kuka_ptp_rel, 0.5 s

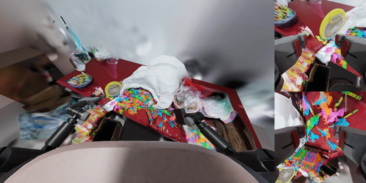R joints -95 81 -112 86 2 -56 -77, 439 -421 95, 36 8 -93, -92 -13 -37, 106. L joints -88 -91 109 -93 23 46 -30, 615 427 267, 75 3 -66, 3 -100 -1, 106. Torso joints 293. Base. Camera 79 -2 1006, 63 -1 -77, 0 -100 2

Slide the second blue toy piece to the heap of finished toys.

R: PTP_REL {A1 4.36, A2 -2.86, A3 -0.08, A4 -7.99, A5 9.13, A6 -2.30, A7 25.12}
